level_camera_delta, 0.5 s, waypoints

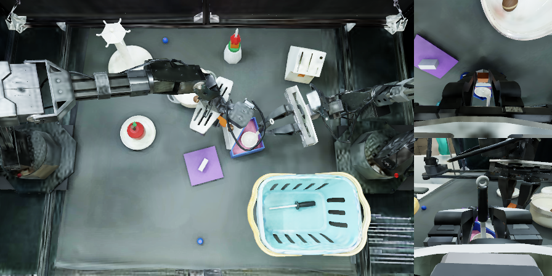R 146 723 178, -96 10 -27, -27 6 96, 14. L 36 775 216, 29 94 -17, 49 1 87, 18. Camera 850, 0 98 21, 100 0 0

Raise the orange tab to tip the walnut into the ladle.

R500500500500500500486 L514479492505501507498
